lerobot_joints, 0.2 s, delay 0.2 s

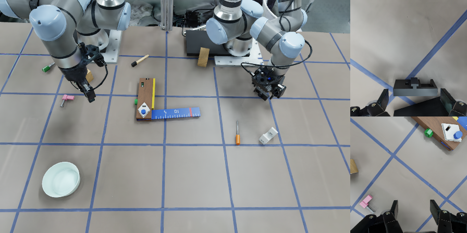R joints 84 -95 124 -119 -90 -136, 420 -286 152, 0 0 -100, 76 65 0, 59. L joints -57 -86 -149 -36 97 84, 296 447 24, -8 11 -99, -77 -64 0, 87. Camera 891 -2 803, -51 5 -86, 1 100 5
{"right_j1.pos": 83.7, "right_j2.pos": -95.4, "right_j3.pos": 123.6, "right_j4.pos": -119.1, "right_j5.pos": -89.7, "right_j6.pos": -136.4, "right_grip.pos": 68, "left_j1.pos": -57.3, "left_j2.pos": -86.3, "left_j3.pos": -148.7, "left_j4.pos": -35.7, "left_j5.pos": 97.3, "left_j6.pos": 83.5, "left_grip.pos": 100}

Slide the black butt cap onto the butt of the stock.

{"right_j1.pos": 83.7, "right_j2.pos": -95.4, "right_j3.pos": 123.6, "right_j4.pos": -119.1, "right_j5.pos": -89.7, "right_j6.pos": -136.4, "right_grip.pos": 68, "left_j1.pos": -57.3, "left_j2.pos": -86.6, "left_j3.pos": -149.0, "left_j4.pos": -35.2, "left_j5.pos": 97.3, "left_j6.pos": 83.7, "left_grip.pos": 100}
